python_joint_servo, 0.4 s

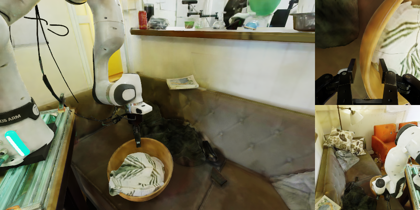R joints 37 54 -14 -136 -10 181 46, 365 93 144, -4 -24 -97, -15 -96 25, 40. Camera 272 -497 687, 28 83 -49, 94 -34 -3
arm.servo_j([0.645, 0.935, -0.247, -2.382, -0.168, 3.153, 0.809])
arm.gripper.move(0.040)

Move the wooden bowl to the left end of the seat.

arm.servo_j([0.620, 0.939, -0.227, -2.374, -0.169, 3.166, 0.804])
arm.gripper.move(0.000)
